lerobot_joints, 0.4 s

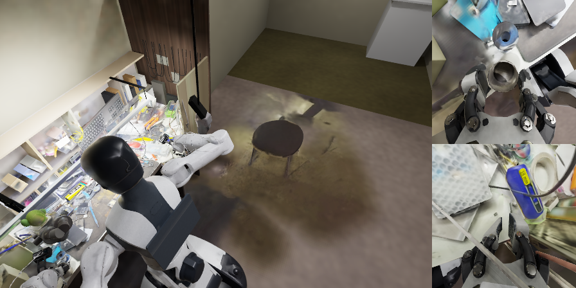R joints -22 37 3 -131 -19 19 32, 274 -569 35, 55 -37 -75, -6 -91 40, 12. L joints -16 34 19 -139 12 -15 -51, 273 354 58, 47 -28 -84, -51 -86 0, 56. Camera -526 269 1293, 33 -59 -74, -87 -49 0
{"right_j1.pos": -21.8, "right_j2.pos": 36.8, "right_j3.pos": 3.4, "right_j4.pos": -130.6, "right_j5.pos": -18.9, "right_j6.pos": 19.4, "right_j7.pos": 32.5, "right_grip.pos": 10, "left_j1.pos": -16.2, "left_j2.pos": 33.8, "left_j3.pos": 19.1, "left_j4.pos": -139.2, "left_j5.pos": 12.3, "left_j6.pos": -14.8, "left_j7.pos": -51.2, "left_grip.pos": 47}

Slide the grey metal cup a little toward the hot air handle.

{"right_j1.pos": -21.8, "right_j2.pos": 36.8, "right_j3.pos": 3.4, "right_j4.pos": -130.5, "right_j5.pos": -18.9, "right_j6.pos": 19.4, "right_j7.pos": 32.5, "right_grip.pos": 9, "left_j1.pos": -16.0, "left_j2.pos": 33.6, "left_j3.pos": 20.2, "left_j4.pos": -139.6, "left_j5.pos": 13.6, "left_j6.pos": -13.9, "left_j7.pos": -50.4, "left_grip.pos": 42}
